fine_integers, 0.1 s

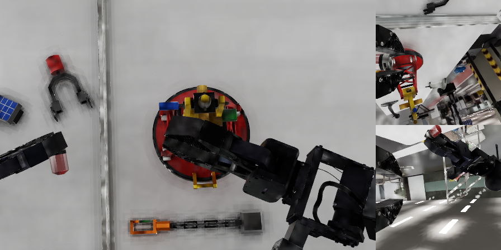R 387 12 323, 44 90 6, 8 -10 99, 37. L 424 198 180, 45 -81 -38, -20 -51 84, 27. Camera 203 11 1071, 25 -2 -97, -8 -100 0
38726,1233,32286,5637,19188,20926,3654,42434,19816,18038,20165,721,6114,2651

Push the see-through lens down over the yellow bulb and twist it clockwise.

37484,2817,30334,9443,18471,21726,3684,43194,17715,18926,18919,3723,6162,0
